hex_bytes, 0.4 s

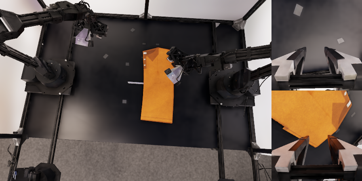R 191 843 383, -34 86 39, -68 -51 53, 35. L -198 808 503, 1 100 9, -98 -1 22, 35. Camera 928, 1 97 26, 100 -1 0

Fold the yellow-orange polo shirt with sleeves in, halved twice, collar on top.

7A397F90F8E078B9E166980080080080080080066B
